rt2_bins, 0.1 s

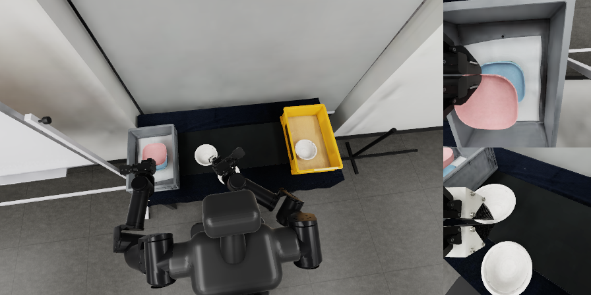R 467 47 110, 37 21 -90, -78 -46 -43, 9. L 479 382 137, 34 0 -94, 94 -2 34, 2. Camera 45 17 1477, 35 -2 -94, -11 -99 -2

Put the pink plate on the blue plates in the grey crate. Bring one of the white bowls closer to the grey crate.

0 127 130 127 128 128 128 240 128 129 127 128 128 129 255
